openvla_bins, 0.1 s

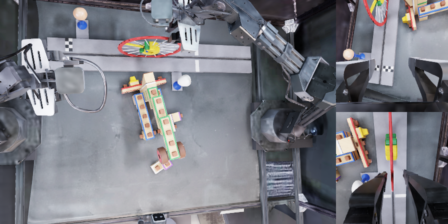R 5 -217 704, -52 7 85, -4 -100 6, 24. L -239 -92 587, 26 -25 93, 5 97 24, 49. Camera 870, 27 -7 -96

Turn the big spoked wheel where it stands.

128 128 128 128 128 128 89 128 128 128 128 128 128 202
